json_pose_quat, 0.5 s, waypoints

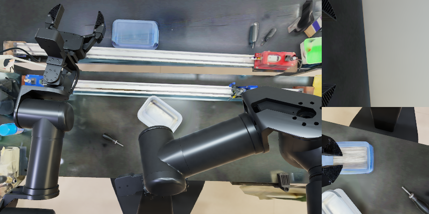R 123 -27 82, 0 1 -100, 96 26 0, 16. L 581 228 178, 95 -14 -28, -15 -99 -2, 105. Camera 289 -19 861, 1 1 -100, 3 -100 -1
{"right": {"position": [0.123, -0.027, 0.082], "rotation": [0.001, -0.607, -0.795, -0.003], "gripper": 0.016}, "left": {"position": [0.581, 0.228, 0.178], "rotation": [0.037, 0.797, -0.066, 0.600], "gripper": 0.105}}

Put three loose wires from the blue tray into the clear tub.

{"right": {"position": [0.120, -0.025, 0.068], "rotation": [-0.001, -0.606, -0.796, -0.004], "gripper": 0.015}}
